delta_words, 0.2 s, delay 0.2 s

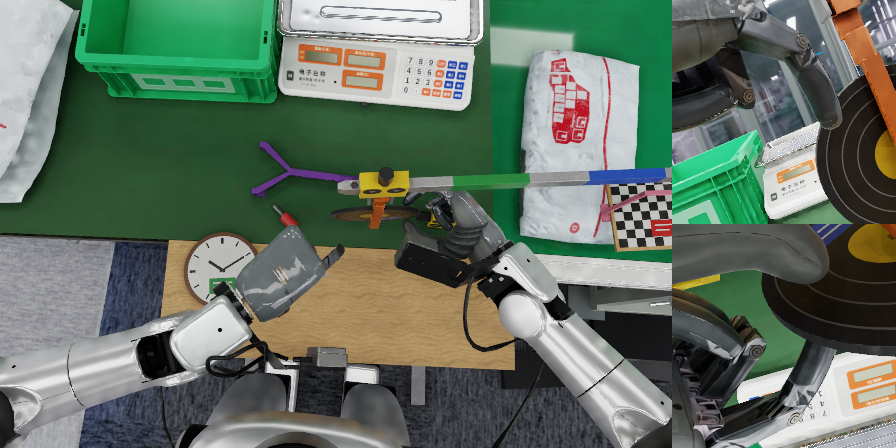R 103 758 176, -76 64 13, 8 -11 99, 21, tips 65 140 102, 66 141 131, 26 100 80, 22 99 84, 8 124 87. L -24 745 99, 32 79 52, -67 58 -46, 67, tips 47 -114 134, 25 -157 151, -11 -109 87, -17 -112 85, -26 -133 88. Camera 908, 0 98 20, 100 0 0

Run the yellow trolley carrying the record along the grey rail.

R right 27 up 24 near 6 open 5t500500500i500499500r500500500 L right 0 tipaway 0 open 2t500500500i500500500
